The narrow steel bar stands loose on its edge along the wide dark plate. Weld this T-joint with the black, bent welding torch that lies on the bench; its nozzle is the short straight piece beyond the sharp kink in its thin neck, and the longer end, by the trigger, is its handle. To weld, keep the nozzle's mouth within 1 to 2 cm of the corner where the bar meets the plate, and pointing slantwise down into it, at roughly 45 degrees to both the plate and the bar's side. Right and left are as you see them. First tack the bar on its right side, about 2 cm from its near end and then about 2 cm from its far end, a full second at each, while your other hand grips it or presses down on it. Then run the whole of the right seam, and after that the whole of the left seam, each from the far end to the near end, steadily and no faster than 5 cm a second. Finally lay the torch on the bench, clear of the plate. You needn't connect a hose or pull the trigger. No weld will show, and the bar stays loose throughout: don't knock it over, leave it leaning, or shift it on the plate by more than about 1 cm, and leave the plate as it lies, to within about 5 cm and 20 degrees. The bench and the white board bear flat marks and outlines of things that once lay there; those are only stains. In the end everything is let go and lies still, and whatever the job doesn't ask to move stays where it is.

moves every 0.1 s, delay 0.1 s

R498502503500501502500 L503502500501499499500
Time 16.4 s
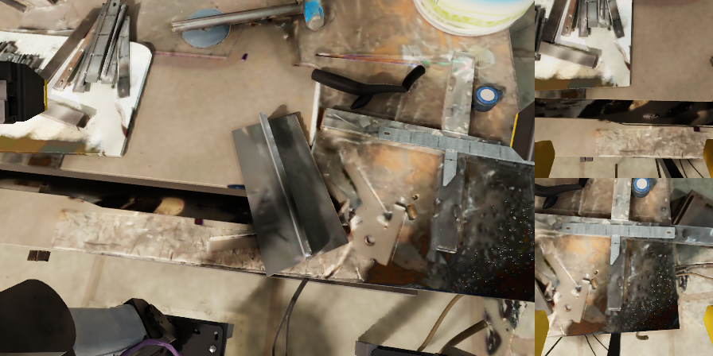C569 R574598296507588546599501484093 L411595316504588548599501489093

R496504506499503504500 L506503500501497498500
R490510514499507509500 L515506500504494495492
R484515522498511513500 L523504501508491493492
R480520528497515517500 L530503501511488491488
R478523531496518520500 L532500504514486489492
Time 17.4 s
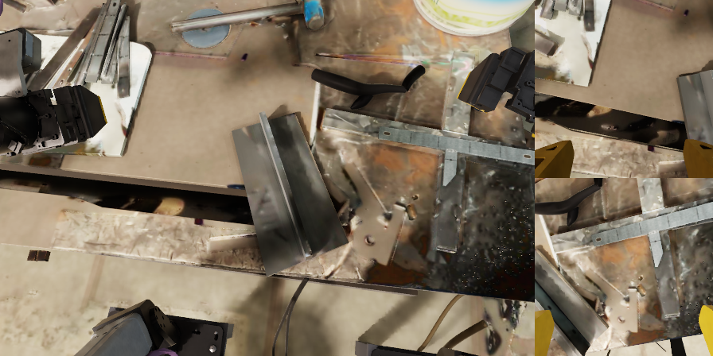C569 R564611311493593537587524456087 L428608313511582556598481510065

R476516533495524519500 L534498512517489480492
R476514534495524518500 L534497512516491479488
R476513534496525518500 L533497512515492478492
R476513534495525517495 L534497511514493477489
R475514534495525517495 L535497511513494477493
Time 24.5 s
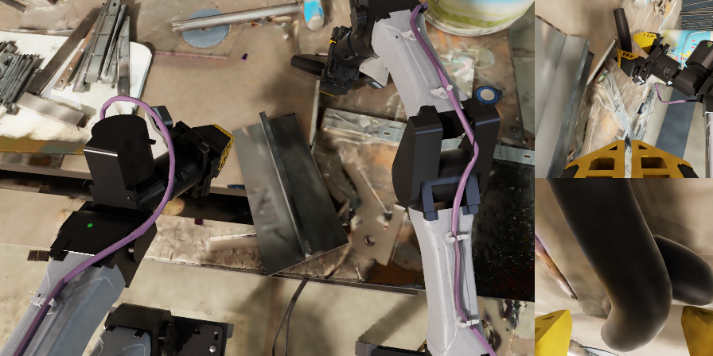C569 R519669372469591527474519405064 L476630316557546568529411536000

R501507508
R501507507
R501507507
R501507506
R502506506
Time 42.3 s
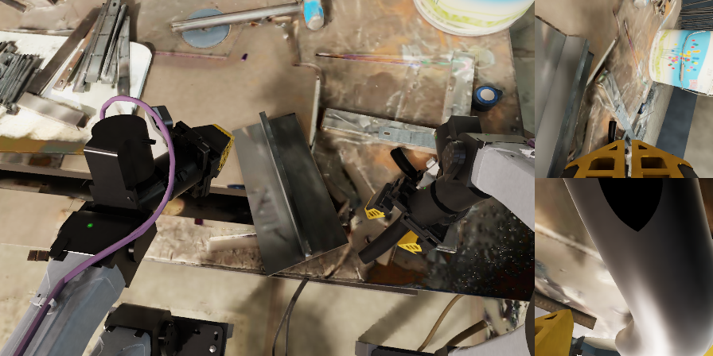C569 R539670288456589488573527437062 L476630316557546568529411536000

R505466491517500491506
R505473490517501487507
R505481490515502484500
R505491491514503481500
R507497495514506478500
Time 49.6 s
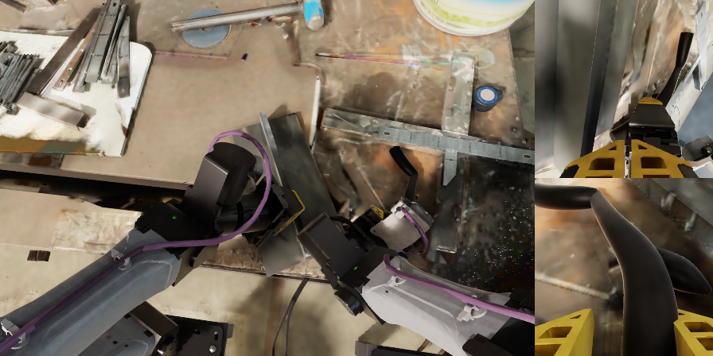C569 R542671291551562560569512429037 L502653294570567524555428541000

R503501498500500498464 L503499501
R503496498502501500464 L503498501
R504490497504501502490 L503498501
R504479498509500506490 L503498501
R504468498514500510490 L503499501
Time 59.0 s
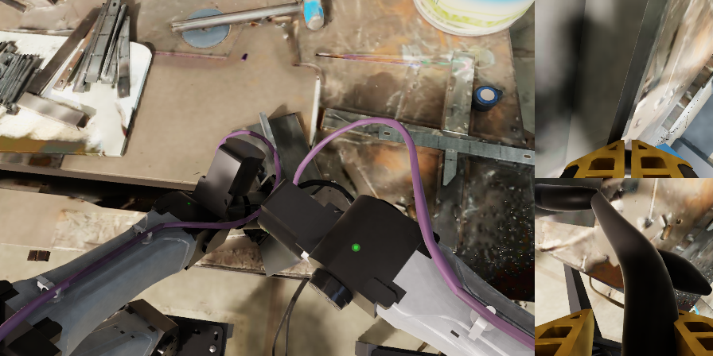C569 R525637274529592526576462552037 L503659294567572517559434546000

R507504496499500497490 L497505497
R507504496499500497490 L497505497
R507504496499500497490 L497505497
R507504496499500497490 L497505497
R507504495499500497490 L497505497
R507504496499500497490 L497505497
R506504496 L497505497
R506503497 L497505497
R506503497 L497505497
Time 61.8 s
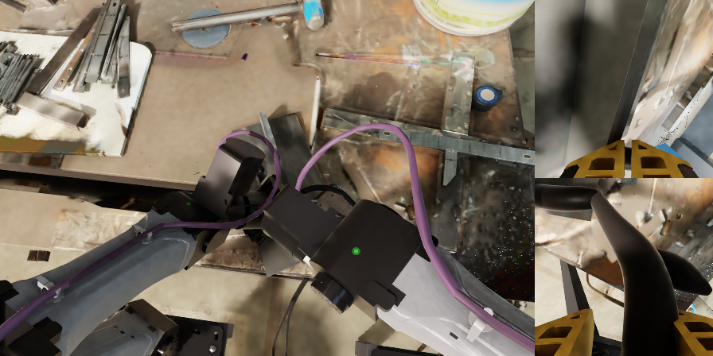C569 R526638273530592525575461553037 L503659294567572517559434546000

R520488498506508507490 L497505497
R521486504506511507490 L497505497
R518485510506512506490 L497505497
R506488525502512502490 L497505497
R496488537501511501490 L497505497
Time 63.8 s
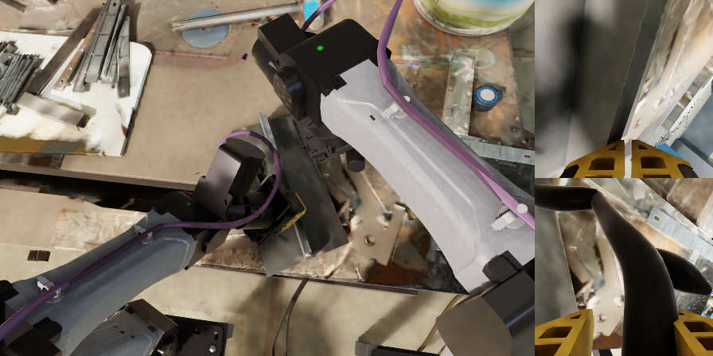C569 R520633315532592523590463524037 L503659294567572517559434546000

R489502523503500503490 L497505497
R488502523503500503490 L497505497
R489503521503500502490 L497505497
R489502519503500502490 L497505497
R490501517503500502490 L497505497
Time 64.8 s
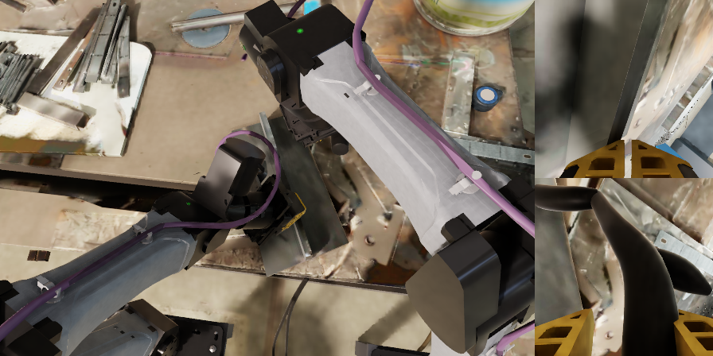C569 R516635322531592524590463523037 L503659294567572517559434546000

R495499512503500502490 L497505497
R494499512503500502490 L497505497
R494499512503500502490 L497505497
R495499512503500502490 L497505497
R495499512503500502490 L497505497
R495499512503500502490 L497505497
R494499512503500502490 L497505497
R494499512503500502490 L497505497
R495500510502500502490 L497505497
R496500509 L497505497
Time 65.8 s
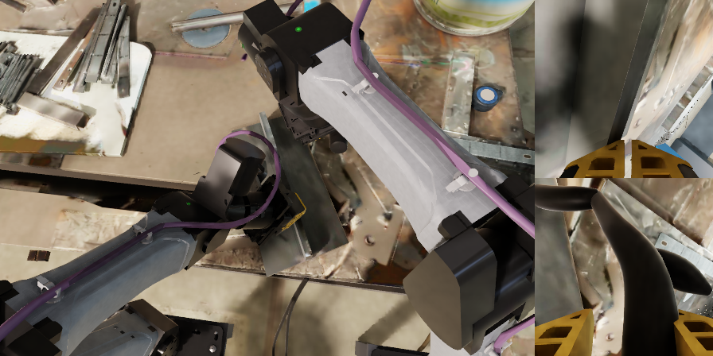C569 R516635323531592524590463523037 L503659294567572517559434546000

R496500509 L497505497
R496500508 L497505497
R496500507 L497505497
R496500507 L497505497
R496500507 L497505497
R496500507 L497505497
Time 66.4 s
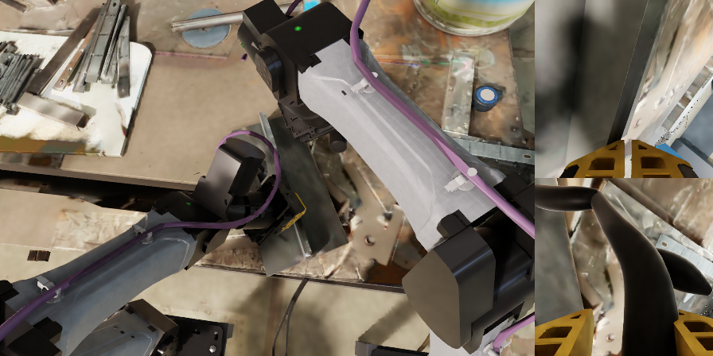C569 R515635323531592525590464523037 L503659294567572517559434546000

R496500506 L497505497
R497501505 L497505497
R498501503 L497505497
R498500503 L497505497
R498500502 L497505497
R496502503 L497505497
R494503503 L497505497
R489507504500498501490 L497505497
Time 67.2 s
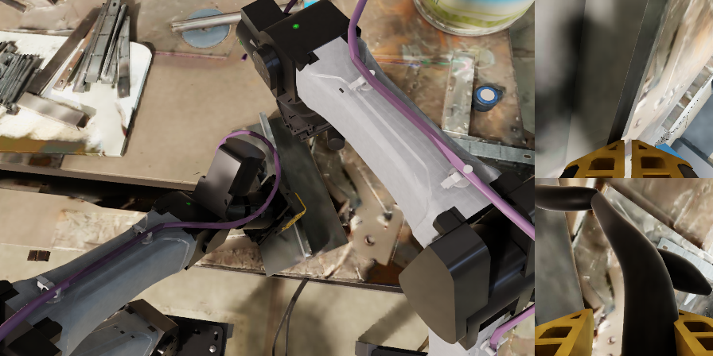C569 R515635324531592525590464523037 L503659294567572517559434546000

R487509505500497500490 L497505497
R487508504 L497505497
R486506503 L497505497
R487504503501497501490 L497505497
R488503504 L497505497
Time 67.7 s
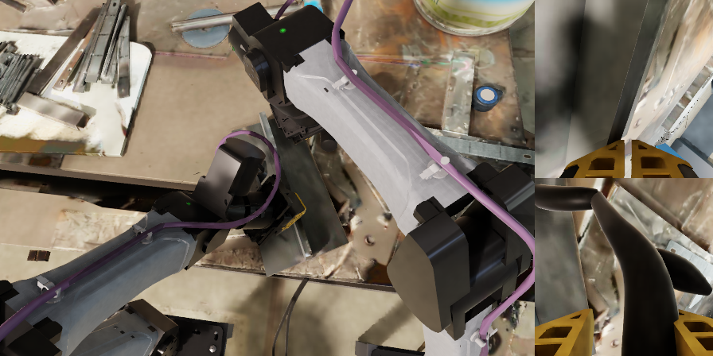C569 R512638325531592524589463525037 L503659294567572517559434546000

R488504505 L497505497
R489503504501498501490 L497505497
R489504504 L497505497
R489504503 L497505497
R491503503 L497505497
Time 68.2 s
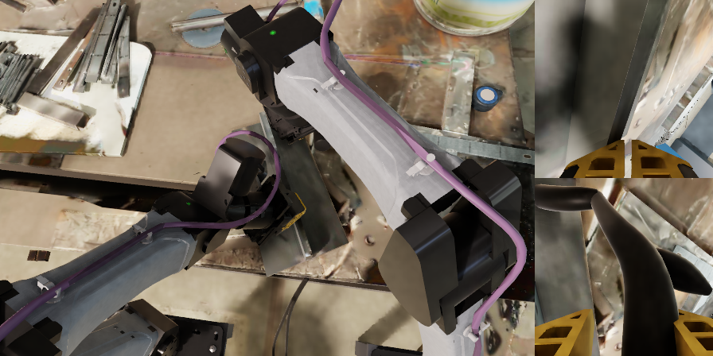C569 R510639325531592524589463527037 L503659294567572517559434546000

R492502502 L497505497
R494500502 L497505497
R494500502 L497505497
R494500502 L497505497
R494500502 L497505497
R494500502 L497505497
R494500502 L497505497
R495500502 L497505497
R497500502 L497505497
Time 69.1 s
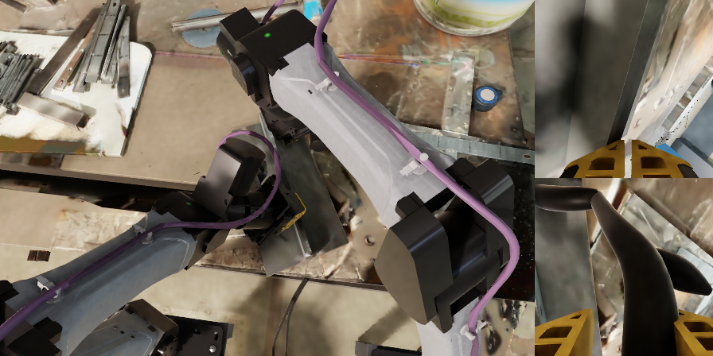C569 R508640326531592524589463527037 L503659294567572517559434546000

R498500502 L497505497
L497505497
L497505497
L497505497
L497505497
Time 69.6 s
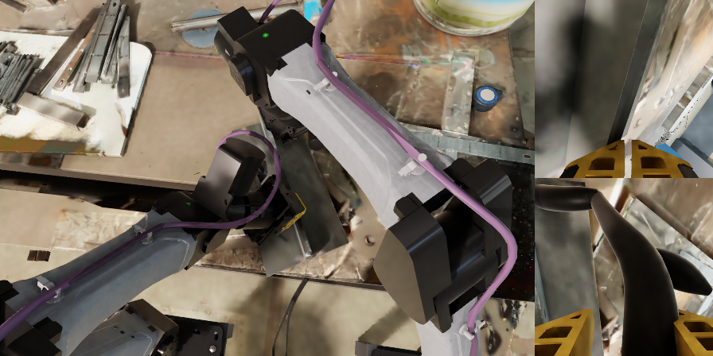C569 R508640326530592525589463527037 L503659294567572517559434546000

L497505497
L497505497
L497505497
L497505497
L497505497
L497505497
L497505497
L497505497
L497505497
L497505497
L497505497
L497505497
L497505497
R501499500 L497505497
R502497501 L497505497
R504494504501501501490 L498503497499500501500
R506490506502502502490 L498500497500500501500
R506490507502502502490 L497492498503499499500
R508490508502503502490 L496484498506499497500
R508492509502503502490 L486478503510498498500
R506496509 L479473512514498500500
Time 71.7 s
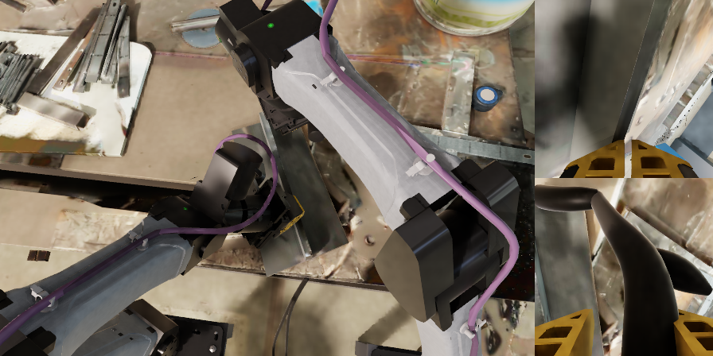C569 R508636329528592529590465524037 L501659293568571518559433545000

R504499508501502501490 L471475523514498504500
R504501507 L466482526513500509500
R504500506 L467486526510502512500
R503499508501501501490 L469482530510505512500
R504498507 L468484532508507513500
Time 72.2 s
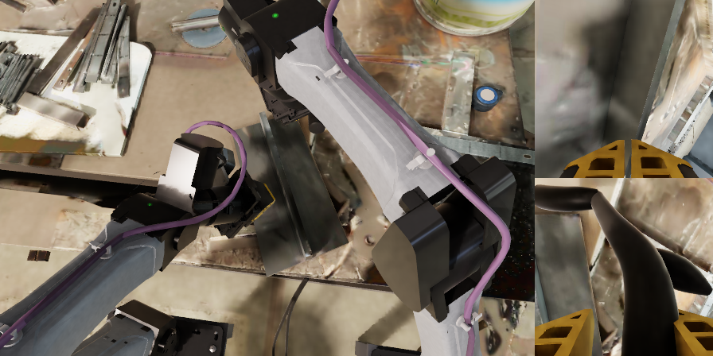C569 R508636333527591530591465522037 L488656299561574528562433541000

R504499507501501501490 L466487530506507513500
R503499508 L466491527503509513500
R503499509501501501490 L466493526501511512500
R503499509 L466494526499512511500
R503499509501501501490 L466495526498513509500
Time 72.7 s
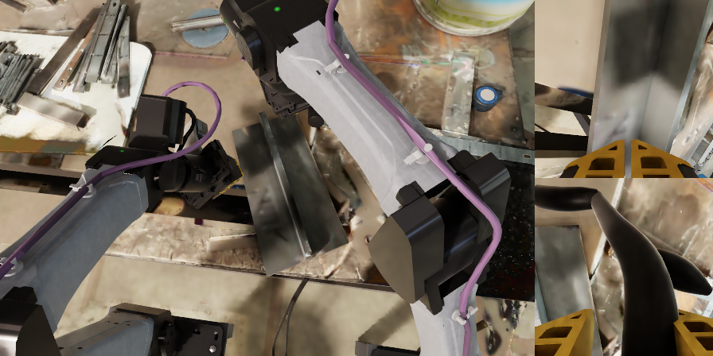C569 R508636336527591532592466520037 L474657311550583525574444537000

R504499508 L466496524497514508500
R504498508501501501490 L466496523496515506500
R504498508 L466497522496516504500
R504499508501501501490 L466497521496517503500
R503499508 L466497519496517501500
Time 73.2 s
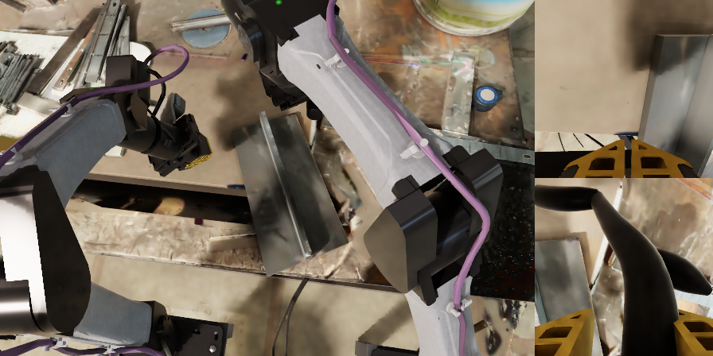C569 R508635339526591533593467518037 L459660323545588513583453530000

R503499508501501501490 L467497518497518500500
R503499509 L467498518497518498500
R504499508501501501490 L471498515497517498500
R504498509502501501490 L478503512497514497500
R504498509 L485506507496511497500
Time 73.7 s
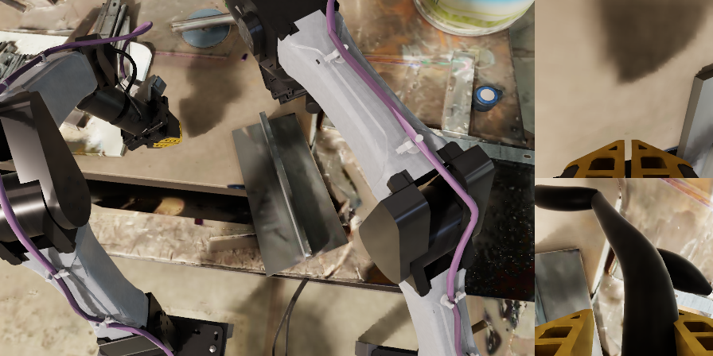C569 R508636342525590535593467517037 L445664334547588502587454517000

R503498508502501501490 L490505504496508497500
R503498507 L494505502496505498500
R503498505 L497503502496502499500
R503498506 L499502502496501499500
R504498505 L499500503497500499500
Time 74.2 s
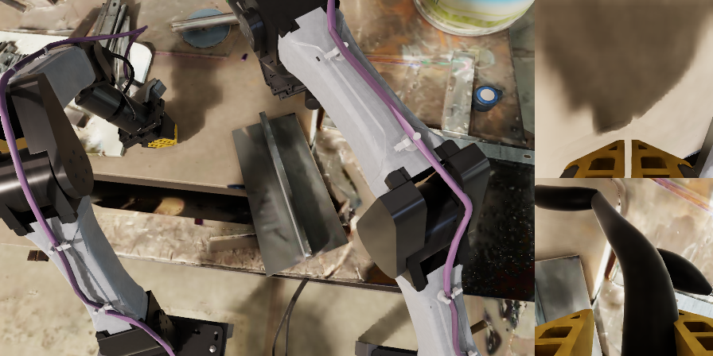C569 R507635344525590536593468516037 L441671335549587495587452512000

R505499503 L499499502497500499500
R505499502 L499499502497500499500
R505499502 L499500503
R504499502 L498500503497500500500
R504499502 L499502503
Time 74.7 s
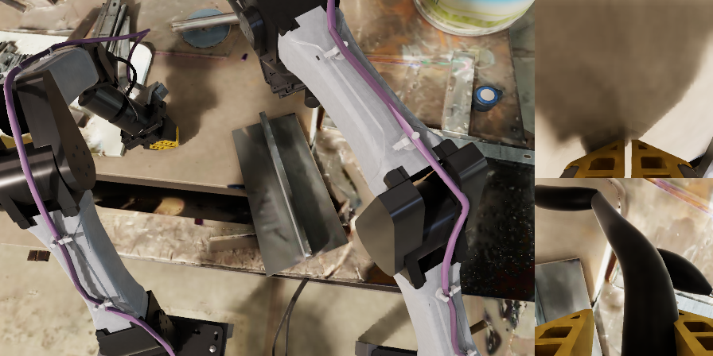C569 R507635344525590536593468515037 L441673335549587492587452514000

R504499502 L499504503497500499500
R504498502 L498504503
R504498502 L499504503
R504498501 L499504503
R503499501 L499504503
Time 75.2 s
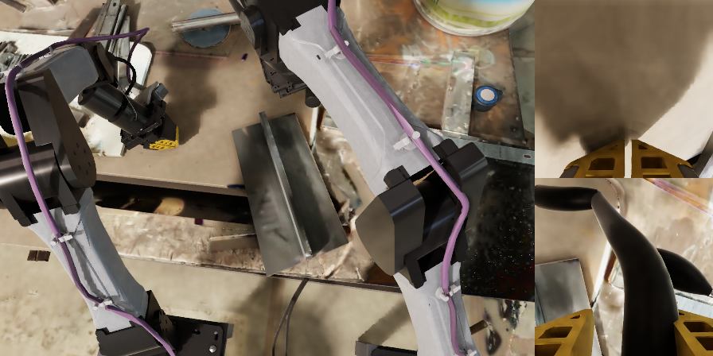C569 R508635345525590536594468515037 L441673335550586491586451515000

R503499501 L498504503
R503499501 L498504503
R503499501 L499504503
R503499501 L499504503
R503499501 L498504503
R502499501 L498504503
L498504503
L499504503
L499504503
L499504503
L499504503
R502497499502501500490 L498504503
R503495498503502499490 L498504503
R502496495502501499490 L498504503
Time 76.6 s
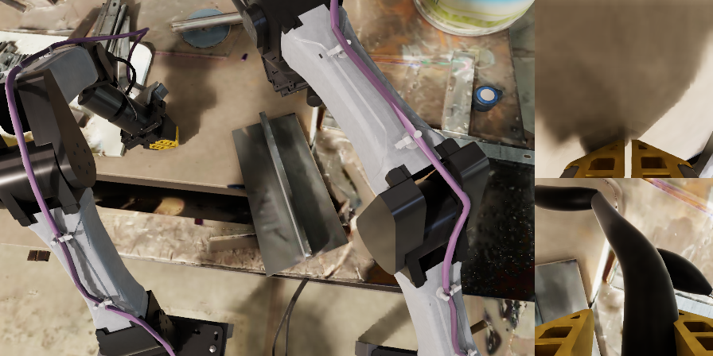C569 R508636345525590536594468515037 L441673335551586491586451515000

R501495492501500499490 L499504503
R500492491501499500490 L498504503
R500488491501499501490 L498504503
R500486490501498501490 L499504503
R499485488500497502490 L499504503
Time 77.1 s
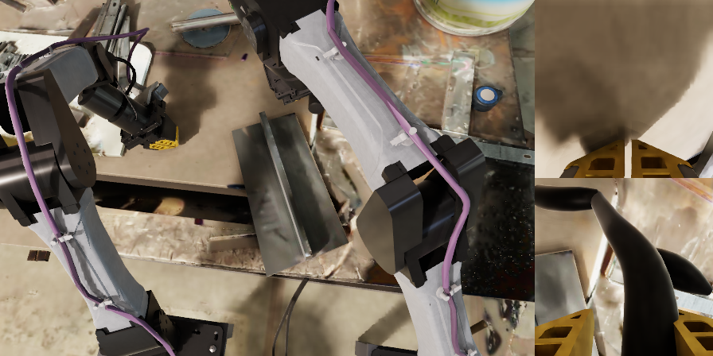C569 R509639343527591532593466516037 L441673335551586491586451515000

R498485485499497502490 L499504503
R497484484499496502490 L498504503
R497484483498496503490 L498504503
R497482483501497502490 L499504503
R496479484503498501490 L498504503
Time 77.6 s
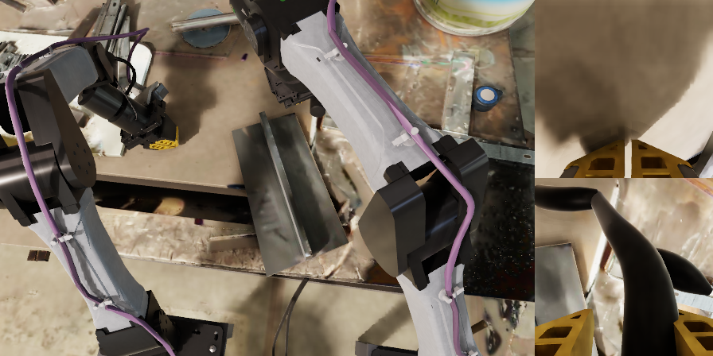C569 R510640341527591530593467518037 L441673335551586491586451515000

R495480483503498501490 L498504503
R494479485504497501490 L499504503
R496481486503498501490 L499504503
R497482488503498501490 L499507503
R498483489503499501490 L500510502497501501500
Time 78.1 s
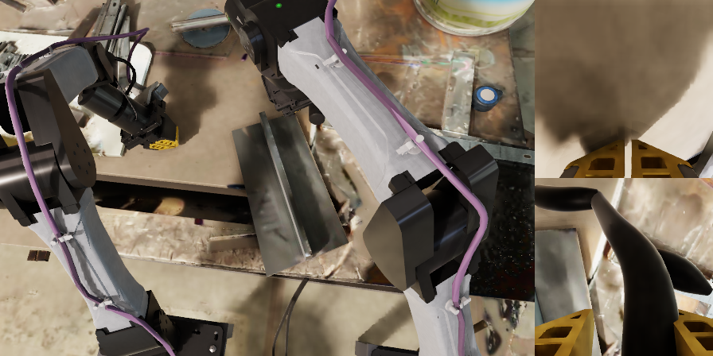C569 R509638337527592529592466521037 L441673335551586491586451515000

R499484489503499501490 L500511502497501500500
R498483489503499501490 L501513502496501500500
R500500500500500500490 L500500500500500500500
R500500500
L499500500
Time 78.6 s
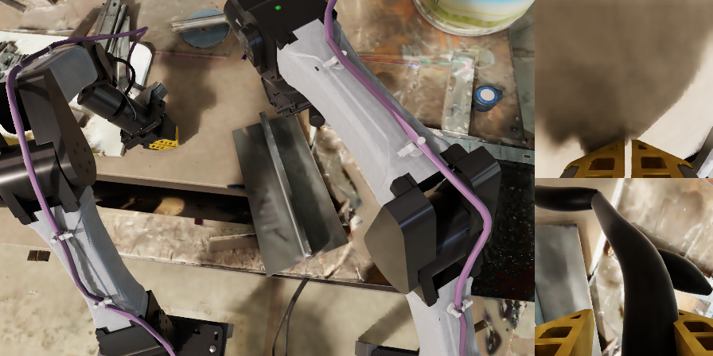C569 R509638336527592529592466521037 L441673335552585490585450516000

R498499499 L500499500
R498499499 L500498500
R498499499 L499497500
R498499499 L499496500
R498499499 L499495500
L500494500
L499493500
L499492499
L499491499
L499492499
R499498497 L499492499
R499497494500499500490 L499491499
R499496492 L499492499
R498495489499498499490 L499491499
R498493487 L499492499
R497490486 L499492499
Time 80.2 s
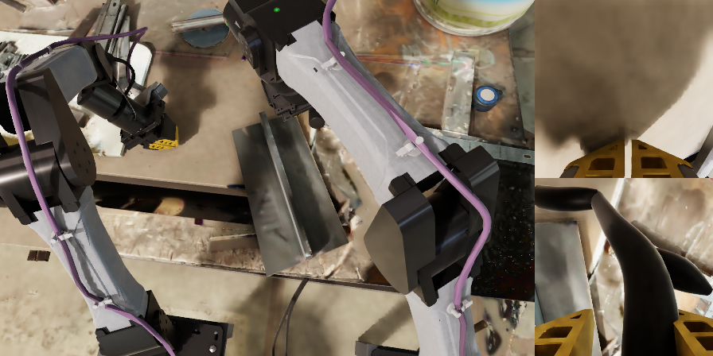C569 R508639335528592528591466522037 L441673335552585490585450515000

R499489484500498499490 L499492499
R500486484 L499492499
R501484485 L499491499
R501484486501499500490 L499492499
R502487485501499499490 L499492499
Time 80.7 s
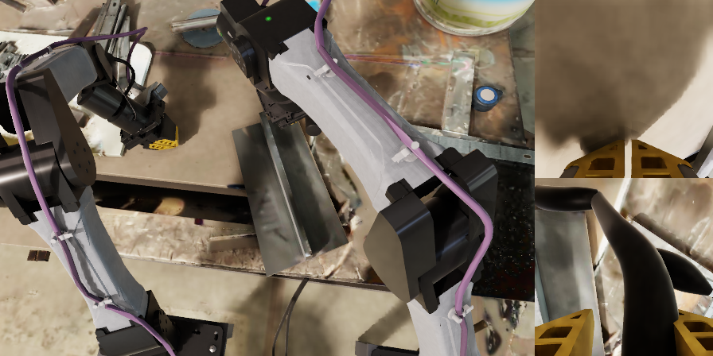C569 R507639332528592527590465525037 L441673335552585490585450515000

R502491484499498499490 L499492499
R503492484 L499492499
R503491485500499499490 L499492499
R504489484500499499490 L499492499
R504488485500499499490 L500492500
